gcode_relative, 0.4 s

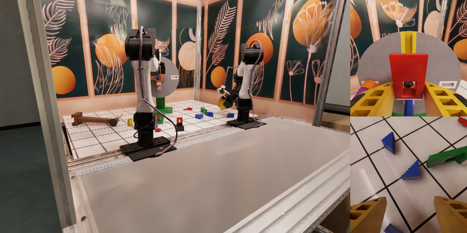R 174 -305 64, 39 59 -71, 83 -55 0, 61. L 364 47 311, 83 -56 4, -56 -83 1, 34. Camera -667 608 328, 80 -54 -26, -55 -83 0

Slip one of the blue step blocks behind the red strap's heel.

T1 G91 G1 X0.0 Y0.0 Z0.0 A0.0 B0.0 C0.0 S62.1
T2 G91 G1 X-0.2 Y0.6 Z0.8 A0.2 B-0.2 C-0.4 S23.4
